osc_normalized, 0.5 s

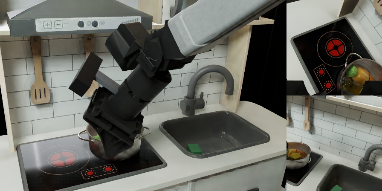R 384 160 50, 45 42 -79, 84 -51 21, 33. Camera -120 342 384, 83 -40 -38, -42 -91 4

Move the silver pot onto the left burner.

[0.003, 0.001, -0.003, 0.000, 0.000, 0.000, 0.13]
